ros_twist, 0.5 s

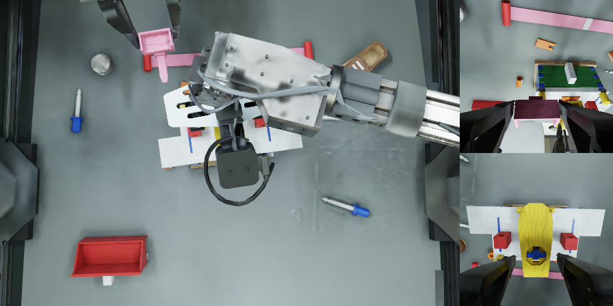R 124 5 166, -6 0 -100, -17 99 1, 53. L 238 111 182, -51 -14 -85, 20 -98 3, 47. Camera 24 -4 714, 7 0 -100, 0 -100 -1

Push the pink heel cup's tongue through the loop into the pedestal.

right_twist: {linear: {x: -0.015, y: -0.063, z: 0.086}, angular: {x: 0.01, y: -0.47, z: 0.79}}
right_gripper: {position: 0.053}
left_twist: {linear: {x: -0.005, y: -0.144, z: -0.053}, angular: {x: -0.03, y: -0.03, z: 0.01}}
left_gripper: {position: 0.004}
